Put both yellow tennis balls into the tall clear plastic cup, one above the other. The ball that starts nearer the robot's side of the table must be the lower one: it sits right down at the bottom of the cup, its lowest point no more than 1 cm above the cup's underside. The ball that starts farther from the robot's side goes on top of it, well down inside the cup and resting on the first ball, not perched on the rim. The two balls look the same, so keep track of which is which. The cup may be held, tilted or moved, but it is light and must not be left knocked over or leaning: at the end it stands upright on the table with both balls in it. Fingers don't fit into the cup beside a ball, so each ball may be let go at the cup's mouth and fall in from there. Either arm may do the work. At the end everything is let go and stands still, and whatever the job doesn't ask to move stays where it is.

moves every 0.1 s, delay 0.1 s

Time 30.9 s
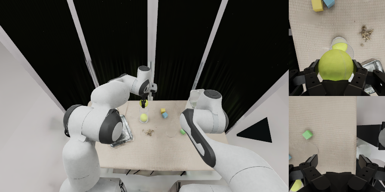C548 R569695349499600497495497400085e564610232 L496715421499600501494501400064e452613316

L501495487
L499496491
L498498495
L498500499
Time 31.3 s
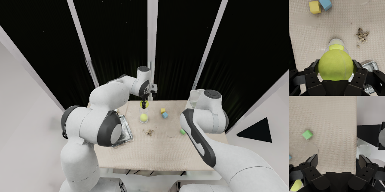C548 R569695349499600497495497400085e564610232 L496714418500600501495501400064e452612314

L499502502
L500502503
L501502503
L502502503
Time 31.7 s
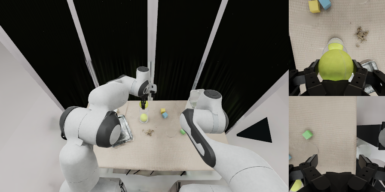C548 R569695349499600497495497400085e564610232 L495714417500600501495501400064e451611313

L502502503
L502502503
L501502503
L501502503
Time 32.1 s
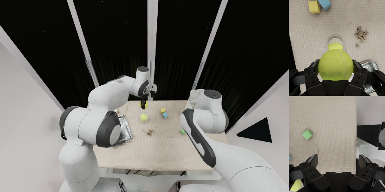C548 R569695349499600497495497400085e564610232 L496714417501600501494501400064e451611313

L501501503
L501501503
L501500503
L501499502
hold
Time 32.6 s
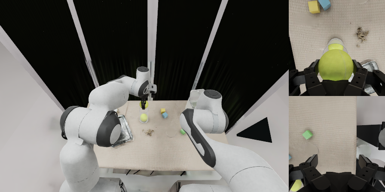C548 R569695349499600497495497400085e564610232 L496714418501600501494501400064e451612314

hold
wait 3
L499507499
L498514499
L498522499
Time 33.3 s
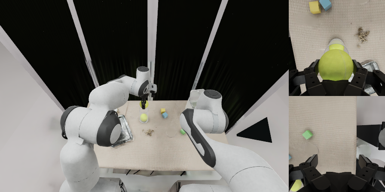C548 R569695349499600497495497400085e564610232 L496715418501600501494501400064e451612314

L497528500
L497528500
L496525499
L495518499
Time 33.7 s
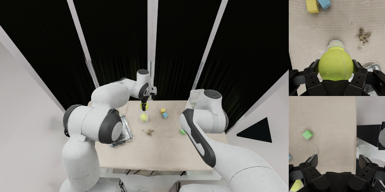C548 R569695349499600497495497400085e564610232 L497722418502600499494499400064e452614317

L494512498
L494506498
L494504498
L493503499
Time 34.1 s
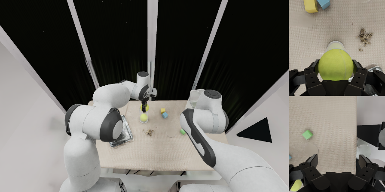C548 R569695349499600497495497400085e564610232 L497725418502600499494499400064e452615319

L493502499
L493502498502500502521
L494502498502500502521
L494502498502500502521
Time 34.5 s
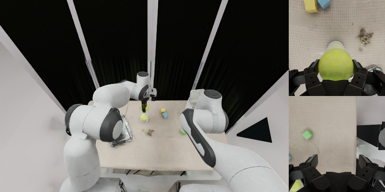C548 R569695349499600497495497400085e564610232 L497725418502600499495499400067e452615319

L494501498501500502515
L494486498
L496470498
L498450497
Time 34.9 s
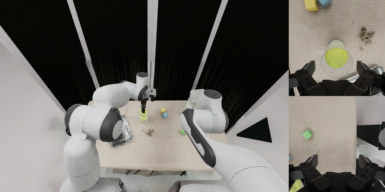C548 R569695349499600497495497400085e564610232 L496726419502600500495500400085e452615318

L498435496
L500435496
L502443496
L504464496
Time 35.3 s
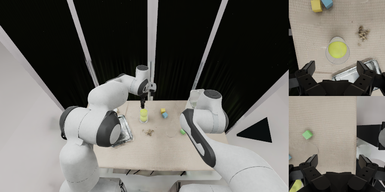C548 R569695349499600497495497400085e564610232 L494710419500600502495502400085e451611313

L505482496
L506494496497500499500
L507499496497500498500
L507499496497500498500
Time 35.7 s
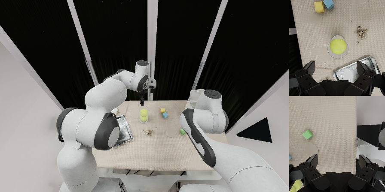C548 R569695349499600497495497400085e564610232 L494704419499600503495503400085e451610310

L507498497498500498500
L505498499
L504498501
L502499501
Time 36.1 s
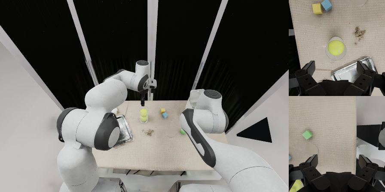C548 R569695349499600497495497400085e564610232 L495703418500600501495501400085e451610310

hold
hold
L500502501
hold
hold
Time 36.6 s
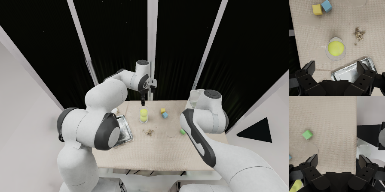C548 R569695349499600497495497400085e564610232 L495703418501600500495500400085e451610310

hold
hold
hold
hold
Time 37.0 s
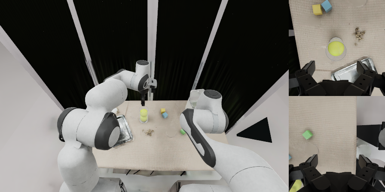C548 R569695349499600497495497400085e564610232 L495703418501600500495500400085e451610311

hold
hold
hold
hold
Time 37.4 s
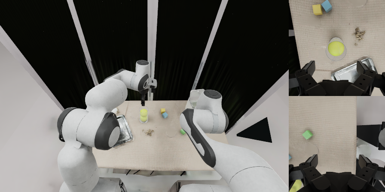C548 R569695349499600497495497400085e564610232 L495703418501600500495500400085e451610311

hold
hold
hold
hold
